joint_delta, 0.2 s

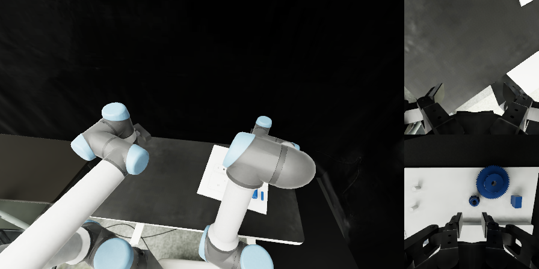R joints -203 -68 105 -127 -90 -8, 581 -352 76, 0 0 -100, -27 -96 0, 29. L joints -204 -117 115 -90 -89 18, 336 246 307, 3 0 -100, -68 -74 -2, 85. Camera -127 -43 964, 70 1 -71, 3 -100 3

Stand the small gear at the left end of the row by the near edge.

R498538476487500498501
